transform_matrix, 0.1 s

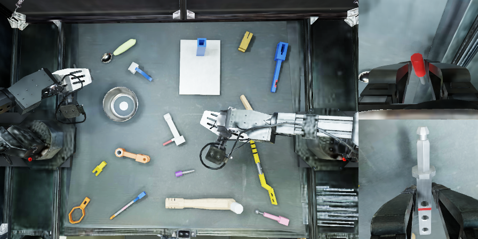R 36 -131 43, -7 -3 -100, 39 92 -5, 16. L 208 356 44, 24 6 -97, -21 98 1, 16. Camera 1 -7 855, 8 2 -100, 0 -100 -2
right matrix: -0.920 0.386 -0.069 0.036 0.388 0.921 -0.026 -0.131 0.054 -0.051 -0.997 0.043; gripper: 0.016
left matrix: -0.948 -0.211 0.239 0.208 -0.202 0.977 0.060 0.356 -0.246 0.009 -0.969 0.044; gripper: 0.016

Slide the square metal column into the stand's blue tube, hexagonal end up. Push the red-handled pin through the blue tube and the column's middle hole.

right matrix: -0.869 0.459 -0.183 0.045 0.460 0.887 0.042 -0.132 0.181 -0.048 -0.982 0.068; gripper: 0.000
left matrix: -0.938 -0.091 0.333 0.232 -0.094 0.996 0.006 0.342 -0.332 -0.026 -0.943 0.053; gripper: 0.000
